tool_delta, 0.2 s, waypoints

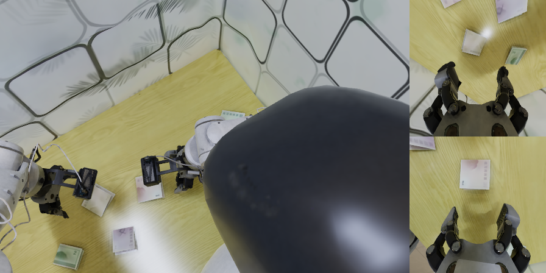R -83 990 252, -43 90 -8, -19 0 98, 93. L -342 930 183, 24 97 -2, -11 0 -99, 86. Camera 1049, 0 94 35, 100 0 0

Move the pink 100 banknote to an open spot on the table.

R509494506500500501499 L500500500500501500499
